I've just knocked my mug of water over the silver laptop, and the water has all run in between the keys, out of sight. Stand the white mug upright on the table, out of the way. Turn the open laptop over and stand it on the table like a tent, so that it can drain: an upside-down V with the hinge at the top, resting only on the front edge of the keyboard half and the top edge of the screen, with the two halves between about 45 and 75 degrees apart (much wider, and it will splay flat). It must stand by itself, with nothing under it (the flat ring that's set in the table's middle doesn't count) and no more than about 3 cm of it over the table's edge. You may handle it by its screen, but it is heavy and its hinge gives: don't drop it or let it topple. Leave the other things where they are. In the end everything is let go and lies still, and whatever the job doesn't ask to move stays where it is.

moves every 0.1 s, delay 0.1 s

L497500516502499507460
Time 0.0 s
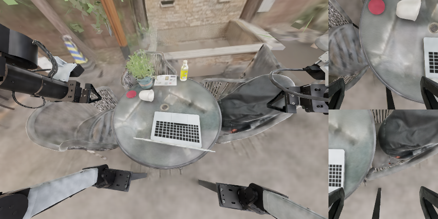C555 R598567294505589546599500489098 L422566312504588547600501491098

L494500532504498513460
L495499554507496521460
L496495568511494526479
L503492578516493529489
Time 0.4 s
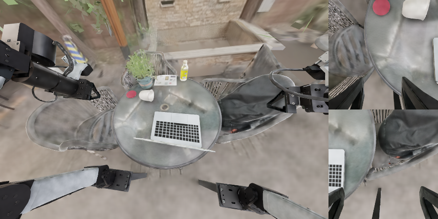C555 R598567294505589546599500489098 L423570324491588546598517488040

L508491582518491531500
L518496579519491531500
L526500575519492531500
L534508563517493530500
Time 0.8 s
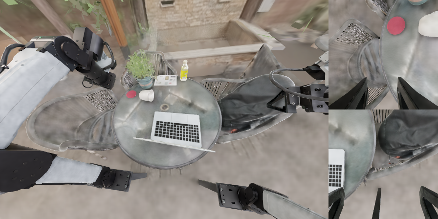C555 R598567294505589546599500489098 L431575346465577554588547490039

L539511556516494528500
L543518544514496527500
L545524535513497526500
L546530525510499526500
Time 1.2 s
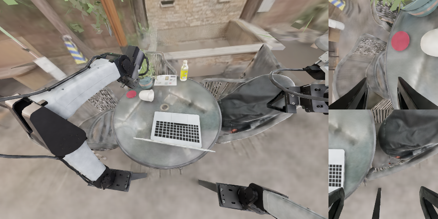C555 R598567294505589546599500489098 L447588360447561559570571491039

L547534520509501525500
L546536514509502525500
L545537510509503524500
L541535506509504524500
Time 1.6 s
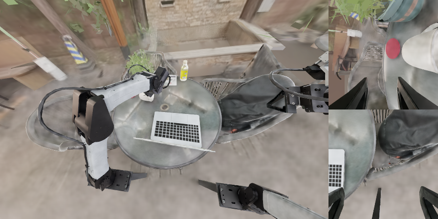C555 R598567294505589546599500489098 L464605364437545564550586489039

L538534504508504523500
L529530503507504521500
L523530502507503520500
L509521507506502516500
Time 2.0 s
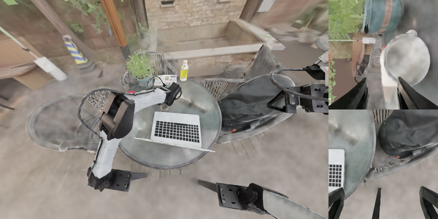C555 R598567294505589546599500489098 L474617365435532569534593488039

L498517510505501513500
L495508508504500510500
L497502506504499507500
L496499504504498505500
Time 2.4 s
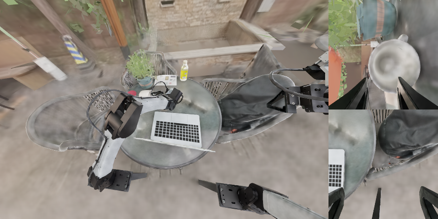C555 R598567294505589546599500489098 L477622366436523573524597490039

L494502502502498504500
L494504500501498504500
L493504500500497504500
L494504500500498504500
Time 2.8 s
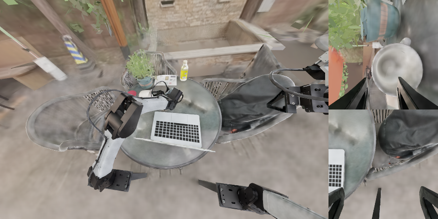C555 R598567294505589546599500489098 L477621367435521573523597492039

L495503500500498503500
L497501500
hold
hold
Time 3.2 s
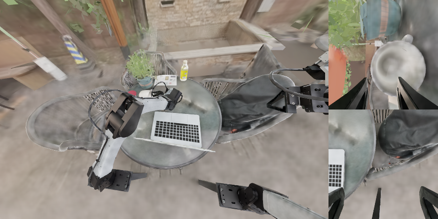C555 R598567294505589546599500489098 L475622367433519572520598493039

hold
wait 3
L493497507500502499500
L485494514500504499500
L479493521500505499500
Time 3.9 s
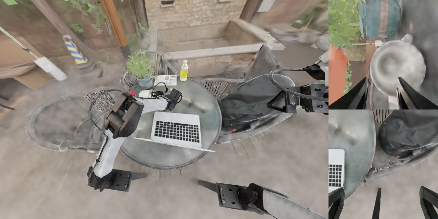C555 R598567294505589546599500489098 L473625367433519572517598491039

L481484527502505496500
L490473530505505494500
L496471527506506493500
L499474520506506494500
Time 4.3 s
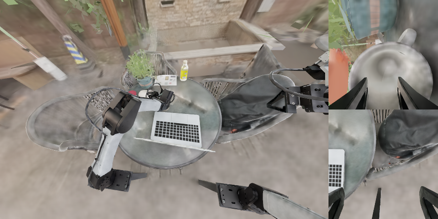C555 R598567294505589546599500489098 L465627374433520571516598488039

L500477517505505495500
L502479512505504495492
L503479510505504495492
L504481508504504495484
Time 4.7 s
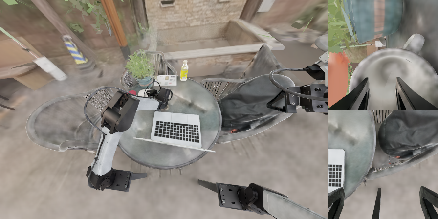C555 R598567294505589546599500489098 L463626376434520572516598488033

L504481508504504495484
L504482507504504495484
L504482506504503495488
L504482506504503496491
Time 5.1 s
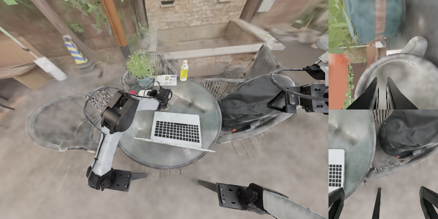C555 R598567294505589546599500489098 L463626377434519573517598489006

L504482506504503496494
L503483505504503496500
L503484503503502496500
L502484502503501497500
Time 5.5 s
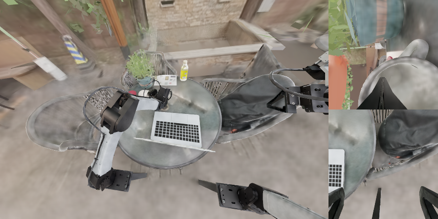C555 R598567294505589546599500489098 L464625377436520574518598489000

L502487502503501498500
L501493501
hold
L500503499
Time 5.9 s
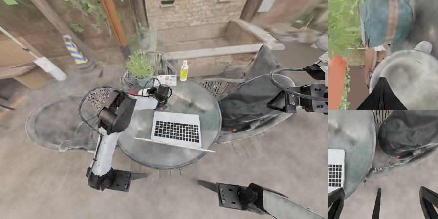C555 R598567294505589546599500489098 L465621378437519575521598492000

L499504499
L499504499
L499503499
L500503499
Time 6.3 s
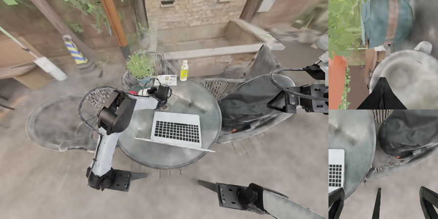C555 R598567294505589546599500489098 L464621378437519576520598492000

L500503499
L500502499
L500502499
L500502499
L501507500
L503511500
L505515498
L507518496
L510519493
L512520490
L516519485
L518519481
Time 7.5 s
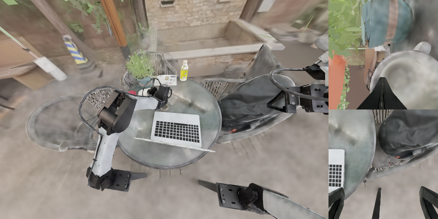C555 R598567294505589546599500489098 L466621377438519576522597494000

L517517478497499502500
L515513477497498503500
L512506478497498503515
L511499478498498502515
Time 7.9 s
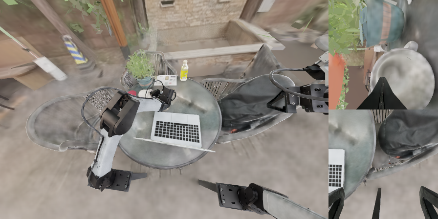C555 R598567294505589546599500489098 L471623372438520576521597492003

L510490481499498502540
L508481484500498501538
L506476488501498500523
L505473492503498500505
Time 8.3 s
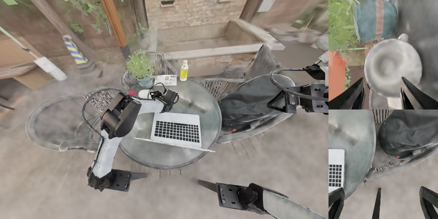C555 R598567294505589546599500489098 L473623368437521575520597489051

L505478495503499500500
L506483496
L506487497
L506489497
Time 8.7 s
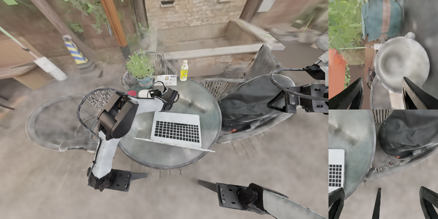C555 R598567294505589546599500489098 L472620367437521575520597490052

L506489497
L506489497
L506489497
L504490499
L502493500
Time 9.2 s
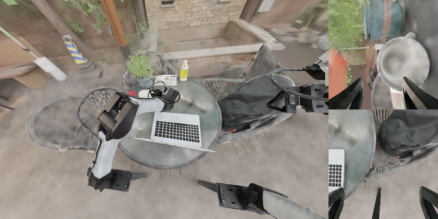C555 R598567294505589546599500489098 L474618367437520575519598491052

L499497500
hold
L499502500
L499502500
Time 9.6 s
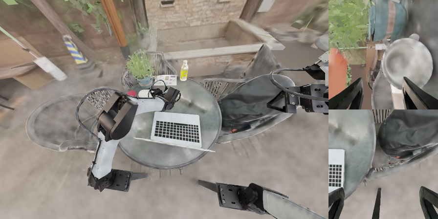C555 R598567294505589546599500489098 L474617367437519575520598492052

L499502500
L499502500
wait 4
L495503506
L491505511
L488506516
L484509520
L482513521
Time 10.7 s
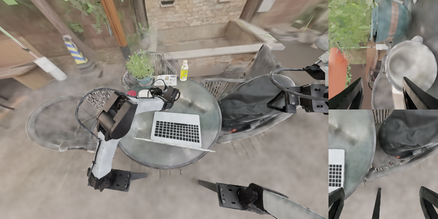C555 R598567294505589546599500489098 L472615369436518575520598494052

L484517521497502500500
L487520520496503501500
L489523519496504501500
L491526518496504501500
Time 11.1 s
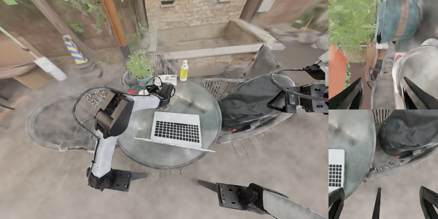C555 R598567294505589546599500489098 L467614375435518574522598496052

L491528516496504502500
L492530514495503502500
L493532512494503503500
L495533510494503503492
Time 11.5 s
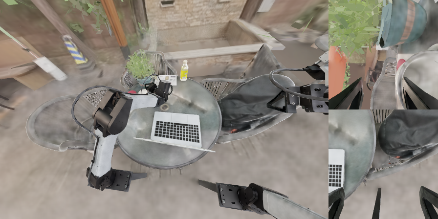C555 R598567294505589546599500489098 L465613378436517575522597496052

L496531509495503502492
L497529507495502502484
L497528506496502502484
L498527506496502502484
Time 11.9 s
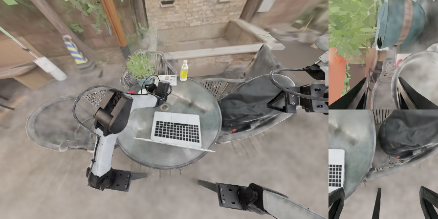C555 R598567294505589546599500489098 L464615379437518575521598495031

L498526505496502502484
L497523504496501501484
L498516503497501501487
L499507502499501500490
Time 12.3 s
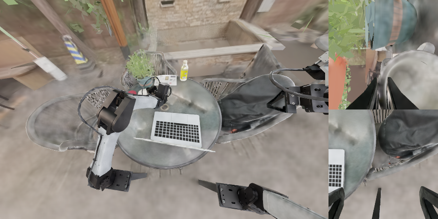C555 R598567294505589546599500489098 L464620380437519575520598492010

L500503501499500500492
L500503500499500500495
L500503500499500500495
L500503500
L500503500
L500503500
L500503500
L500503500
L500503500
L500503500
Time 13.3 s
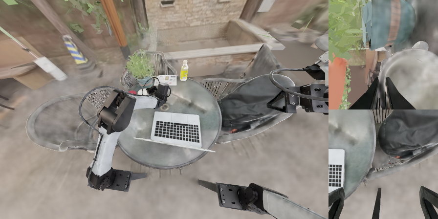C555 R598567294505589546599500489098 L464620380437519575520598492010

L500502499
L500502499
L500502499500500500520
L500502499500500500520
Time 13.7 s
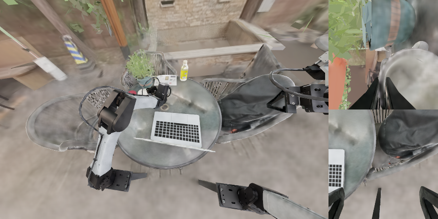C555 R598567294505589546599500489098 L464621380437520575520598492015

L500501499500500500513
L500494499
L500491500
L500491500
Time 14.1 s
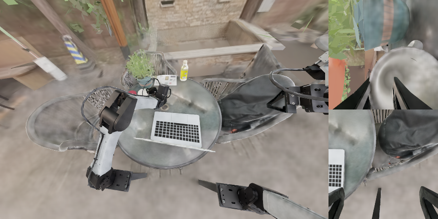C555 R598567294505589546599500489098 L463623380437521575520597490028

L498492502
L496494505
L494494507
L493495509
L495495509
L498495509
L500495508
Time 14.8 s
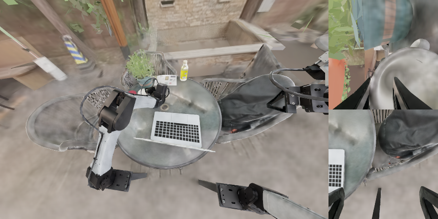C555 R598567294505589546599500489098 L461623382437521575520597490028

L500496508
L501496507
L501496506
L502496506
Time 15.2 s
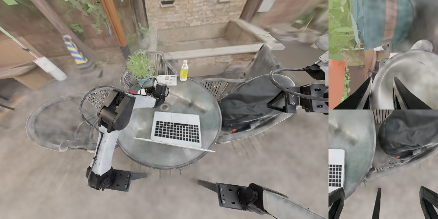C555 R598567294505589546599500489098 L460623382437521575520597489028

L502496506
L502496506
L502496505
L502497503
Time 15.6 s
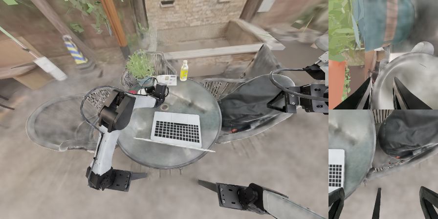C555 R598567294505589546599500489098 L460623383437520575520597490028

L501497502
L501499501
hold
hold
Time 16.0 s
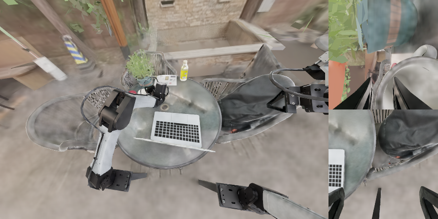C555 R598567294505589546599500489098 L461622384437520575520598492028

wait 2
L500501499500500500491
L500501499500500500491
L500501499500500500484
L500499499500500500486
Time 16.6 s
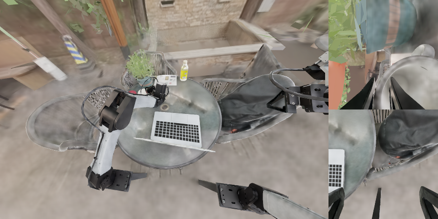C555 R598567294505589546599500489098 L461623384437520575520598491016

L500498499500500500488
L499500498499500501490
L499500498499500501494
L499500498499500501494
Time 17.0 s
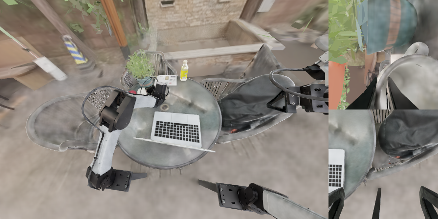C555 R598567294505589546599500489098 L461622384438519576521597492013

L499500498499500501494
L499500498
L499500498
L499500498
L499500498
L499500498
L499500498
L499500498
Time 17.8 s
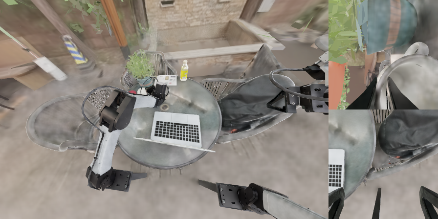C555 R598567294505589546599500489098 L461622384438519576521597492013

L499500498
hold
hold
hold
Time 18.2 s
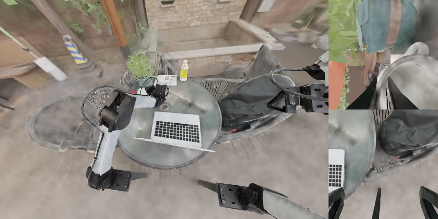C555 R598567294505589546599500489098 L461622384438519576521597493013

L500485496
L500471492
L506457478500499495490
L512443467504499488490
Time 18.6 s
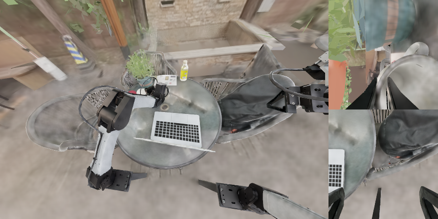C555 R598567294505589546599500489098 L459622380437523574517597484013

L520444451509497479490
L527453439513495473490
L524473431514491472490
L515492426513488473490
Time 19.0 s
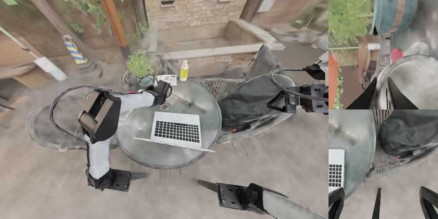C555 R598567294505589546599500489098 L465611366440530574531594486013

L501497424514485475490
L491491423516483477490
L480476428520478476490
L472466432523475475490
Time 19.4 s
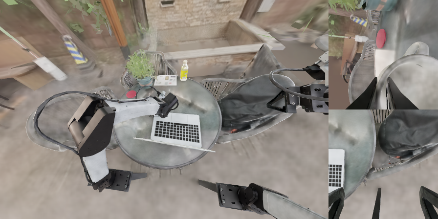C555 R598567294505589546599500489098 L467615339438540568552585497013

L460465444523470474490
L450468452521467475490
L448476468517465475490
L448482479514464475490
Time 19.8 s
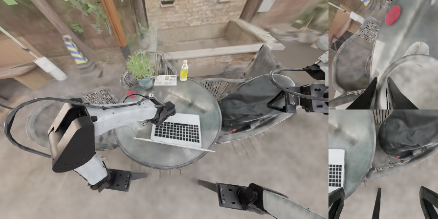C555 R598567294505589546599500489098 L456609324431547556568569526013

L450489492511464473490
L455495499508467473490
L462498511508471470490
L467499522509474468490
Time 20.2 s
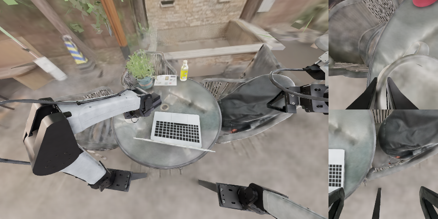C555 R598567294505589546599500489098 L438609322429563532568549555013

L469496537514478465490
L470492549519482464490
L470485558525487466490
L469480564529491468490
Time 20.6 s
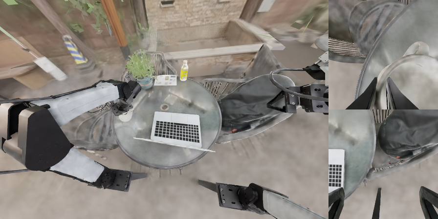C555 R598567294505589546599500489098 L423614329445581518561525575013

L473482561530496474490
L476487558530498480490
L489496546525501487490
L498503536520503491490
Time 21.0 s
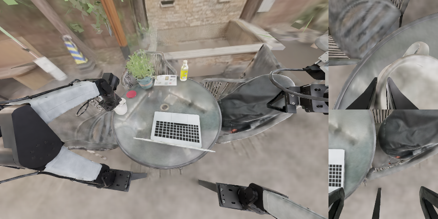C555 R598567294505589546599500489098 L411617338460588527556500583013

L504495531517503495490
L505486530516502496490
L502479530516500498490
L501479528515500498490
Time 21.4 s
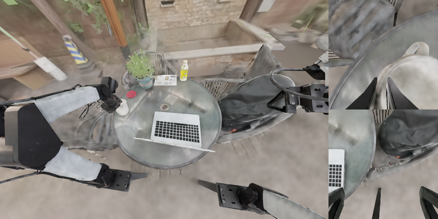C555 R598567294505589546599500489098 L412621339464588531558495581013

L501479525514500498490
L501480524513500498490
L500481521512499499490
L499482518510499499490
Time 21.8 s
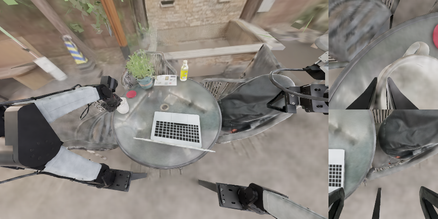C555 R598567294505589546599500489098 L412620342465587535558491581013

L500484514508499499490
L500486511506499499490
L500489507504499500490
L500494503
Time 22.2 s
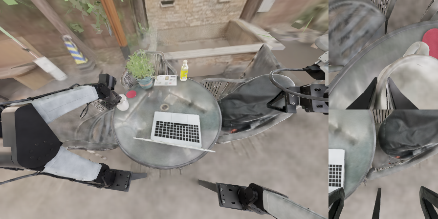C555 R598567294505589546599500489098 L412616346465584541558486580013

hold
hold
hold
hold
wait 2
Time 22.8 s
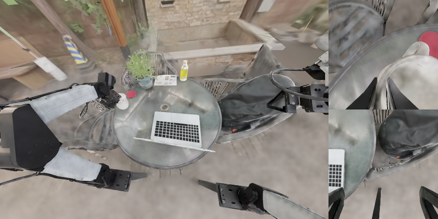C555 R598567294505589546599500489098 L412615346465584541558485580013

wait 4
L500507499
L500513499
L500518499
L500523499
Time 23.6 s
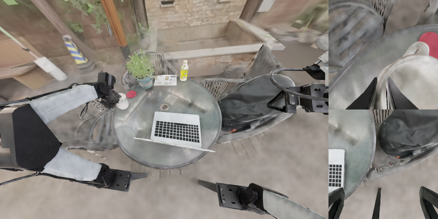C555 R598567294505589546599500489098 L412615346465584542558484580013

L500526498
L500528497
L499527497
L500526498
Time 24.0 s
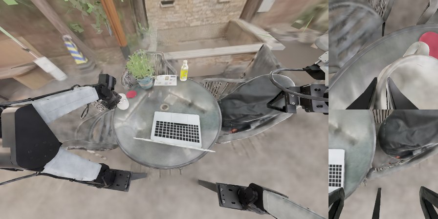C555 R598567294505589546599500489098 L412617346465583543557483580013

L500526497
L500526497497501500490
L499526496496500500490
L500525496496501500490
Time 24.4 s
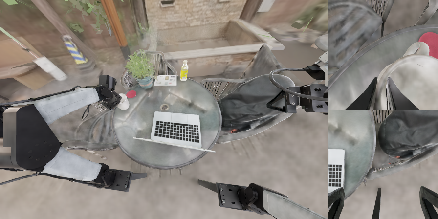C555 R598567294505589546599500489098 L412618346465583544557482580013

L500524496496501500526
L500524496496501500526
L500524495495501500519
L500527491493501500500
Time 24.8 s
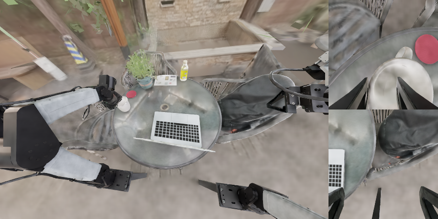C555 R598567294505589546599500489098 L412618348465582546557479579038

L500526490493501500500
L500522491493501500500
L500513494495501500500
L500505498
